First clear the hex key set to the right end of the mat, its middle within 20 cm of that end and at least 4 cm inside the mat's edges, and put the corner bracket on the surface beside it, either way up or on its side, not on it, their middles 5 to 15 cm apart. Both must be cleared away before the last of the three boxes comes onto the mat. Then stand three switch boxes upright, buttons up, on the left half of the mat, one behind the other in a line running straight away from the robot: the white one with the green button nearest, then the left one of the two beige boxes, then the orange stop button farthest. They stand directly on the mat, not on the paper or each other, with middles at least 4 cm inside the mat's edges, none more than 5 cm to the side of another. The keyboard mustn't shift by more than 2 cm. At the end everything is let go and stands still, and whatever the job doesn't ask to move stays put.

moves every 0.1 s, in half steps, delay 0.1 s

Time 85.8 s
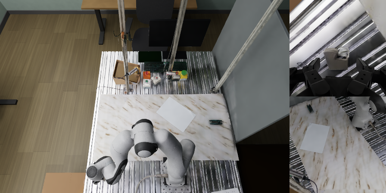C563 R417889278500600500562500578075e497751317

R497514499500502500500
R499514498
R497510499
R497504499500502500460
R497502499500502500460
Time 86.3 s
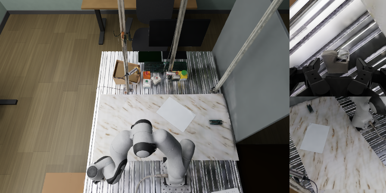C563 R417892278501600500563500578072e495753317

R499500498500500500460
R500500500500500500460
R500498500500500500460
R500500500500500500460
R500500500500500500460
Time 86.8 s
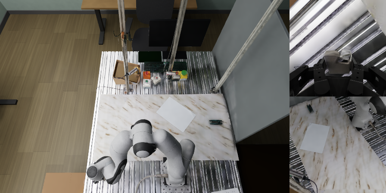C563 R417892278501600500563500578047e496752317

R501476502500500500460
R501452502
R514432513501502502490
R528434523500504500490
R545462537500506500490
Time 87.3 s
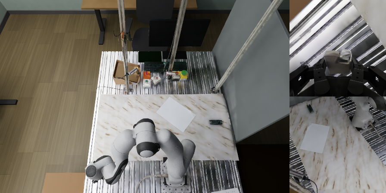C563 R418883280500600501564500577047e500747317

R550480546498506501490
R552490547498506501490
R553492549498506501490
R549494549500506500490
R552498547500506500490
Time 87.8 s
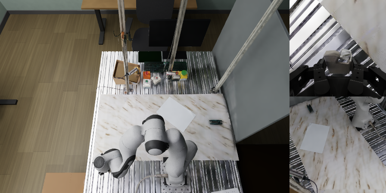C563 R431879293500600501569500573047e513737318

R552498547498506501490
R552496549498506501490
R552496549500506500490
R551496548500506500490
R551496548499506503490
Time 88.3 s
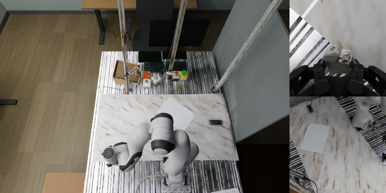C563 R443879305501600500573499569047e521733318

R552498549498506501490
R553498549500504500490
R551496548500504500490
R551496548501506502490
R552498549501506502490
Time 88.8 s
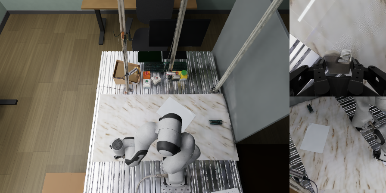C563 R456878318500600500576500565047e529728315

R551500548500506500490
R552498549500506500490
R550498550500506500490
R550498550501506502490
R551498548501506502490
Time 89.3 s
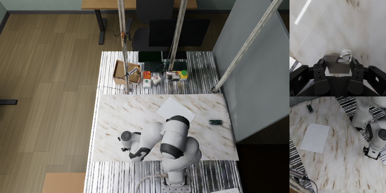C563 R469878332501600500580499560047e535726311

R552498549501506502490
R552498549500506500490
R550500550500506500490
R551500552500506500490
R553498551501506502490
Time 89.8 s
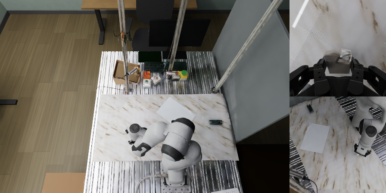C563 R482878344500600500584500555047e538725308

R550498550501506502490
R552498549
R553500551500504500490
R553500553500506500490
R553498549500506500490
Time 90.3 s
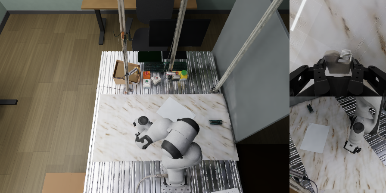C563 R496878358500600500586500550047e541724309

R553498544500506500490
R556500545500506500490
R559500543502506499490
R560500540502506499490
R560500536500506500490
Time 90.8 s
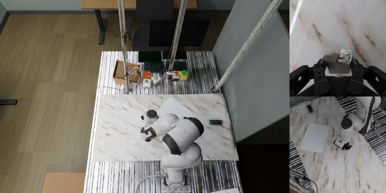C563 R510878369500600500589500545047e545724312

R563500532500506500490
R566500530500506500490
R565500528500504500490
R568500525500504500490
R569500522500506500490
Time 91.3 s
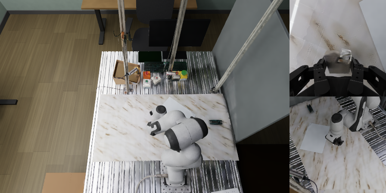C563 R527878378500600500592500540047e548724314

R568500520500506500490
R569500518500506500490
R569500518500506500490
R569502518500506500490
R569502519
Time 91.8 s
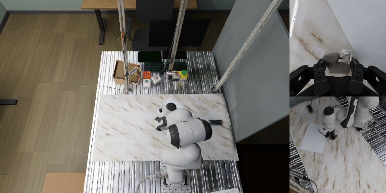C563 R547878383500600500594500533047e553724316

R569502519500504500490
R569500519500506500490
R569500518500506500490
R567500519500506500490
R569500519500506500490
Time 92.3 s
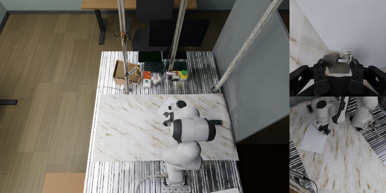C563 R565878387500600501596500528047e558725320

R569500519500506500490
R569502519500506500490
R569502518498506501490
R569502518498504501490
R569500519500504500490
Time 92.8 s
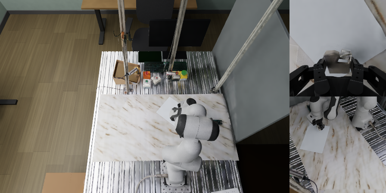C563 R583878392500600500598500522047e564727324

R567500519500506500490
R567500519500506500490
R569500519500506500490
R569500519500506500490
R567502519500506500490
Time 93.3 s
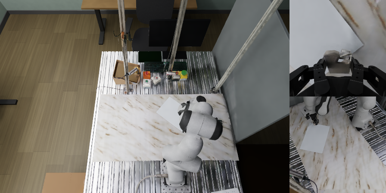C563 R599878396500600500599500517047e569729328

R568500520500506500490
R569500518498506501490
R569500518499506503490
R568500520501506502490
R568500520500506500490
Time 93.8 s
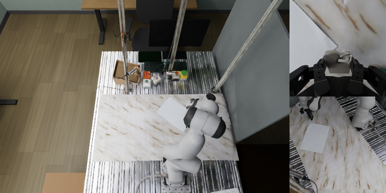C563 R617878401500600500599500511047e576733332

R567502519500506500490
R568500520500506500490
R569500519
R569502519501506502490
R568504520501508502490
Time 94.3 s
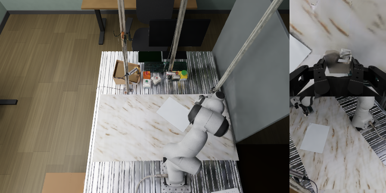C563 R637878406500600500600500504047e584738337

R567506519
R555520518498504501490
R542530514
R529532512500504500490
R517526507
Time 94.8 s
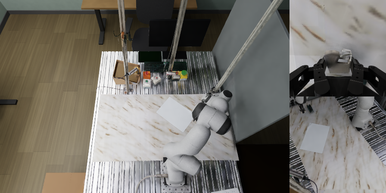C563 R650884409500600499600500501047e591745342

R506522503
R504524503
R505520504
R505514504
R502512504
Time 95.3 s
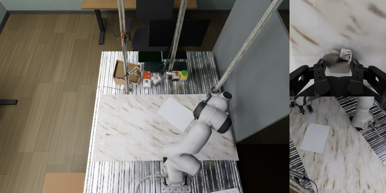C563 R651889410500600499600500500047e593749345

R502510504
R502510504
R501510502
R501508502503500501526
R501506502503500501526
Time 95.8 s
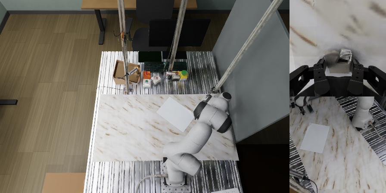C563 R651891410500600500600500500047e594750346

R501506502501500502526
R498504501500500500519
R499498503500500500511
hold
hold
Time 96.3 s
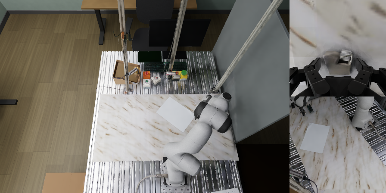C563 R652892410500600500600500500073e594750346

hold
R500476500
R500454500
R496432500
R489432501
R467452511500494500483
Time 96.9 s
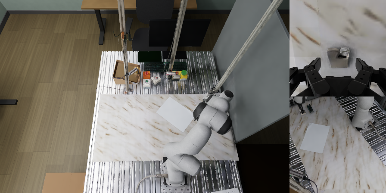C563 R651882410500600500600500500073e591746343

R450468520502492499483
R437486527502492499486
R439492526502492499495
R442494527502490499500
R439492526504490498500
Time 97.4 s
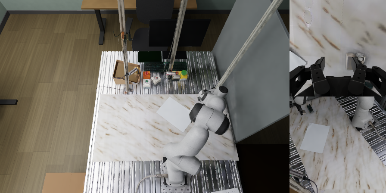C563 R636875417499600502600501508055e584740340

R439490526502492499500
R437492527503492501500
R440492528503492501500
R440492528502492499500
R439492526502492499500
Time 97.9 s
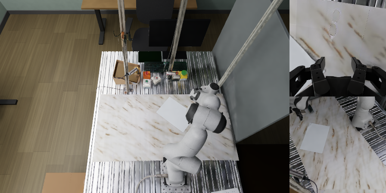C563 R621873424499600504599501516055e580738340

R440492528502492499500
R441494525503490501500
R440492528502490499500
R438492529502492499500
R438492529502492499500
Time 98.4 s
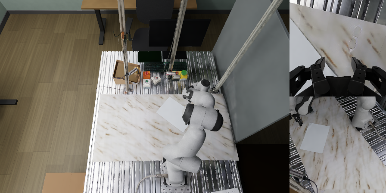C563 R604871431498600506597501524055e575737341

R440492528503492501500
R443492529503492501500
R441492529503492501500
R439492530502490499500
R439492530502490499500
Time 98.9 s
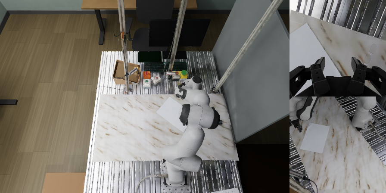C563 R588869438497600508595501532055e571737342

R439494530502492499500
R441494529503492501500
R441496529503492501500
R440494532503492501500
R440494532502492499500
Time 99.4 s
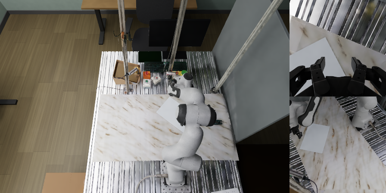C563 R570866447495599510591500541055e566738344

R439494530500490500500
R439494530501490502500
R440494532501492502500
R440496532503492501500
R439496530502492499500
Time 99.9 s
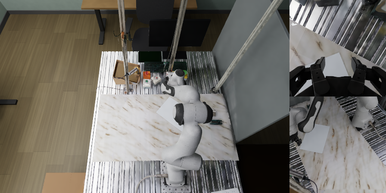C563 R555864453494599511588501548055e563740348

R439494530502492499500
R440494532501492502500
R438494533501492502500
R440496532501492502500
R438496533502492499500
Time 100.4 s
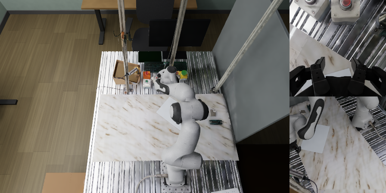C563 R538862461491599512584501554055e559743352

R439496535502492499500
R442498536502492499500
R443500537501494502500
R443500537501494502500
R442500540
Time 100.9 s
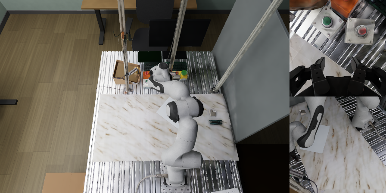C563 R521861470489599513579500561055e555749358

R447500540500496500500
R469502526
R477504524500498500500
R477504521
R469502526502498499500
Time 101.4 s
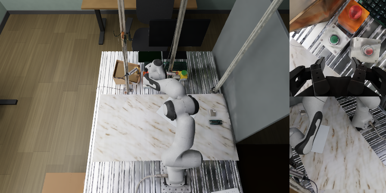C563 R511861477488598513578501563055e551755363

R475502520
R491502512
R494504510
R492504511499498498500
R487504514
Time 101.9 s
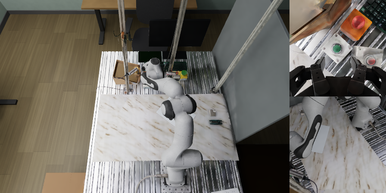C563 R507861480489598513577500564055e549759365

R487502514
R491502512
R491502512
R494504510
R498504505
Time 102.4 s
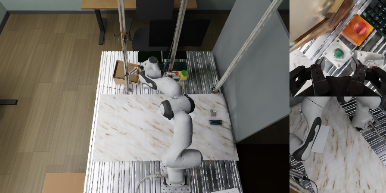C563 R504861482489599513577500564055e547761367

R502502504
hold
hold
hold
hold
R496518502
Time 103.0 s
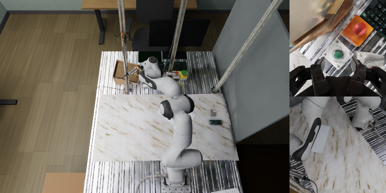C563 R504862482489599513577500564055e547762367

R495534503501498502500
R494542506
R497534506
R498520505
R497516504
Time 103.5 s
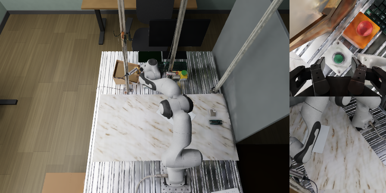C563 R503869483488598513576501564055e547766369

R499512503
R499512503
R499510503
R497514504
R498516505
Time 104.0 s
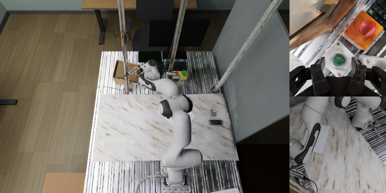C563 R502873483488598513576501565055e546768370

R500512504
R499504503502500499460
R498500501502500499460
R500500500500500500460
R502500499500500500460
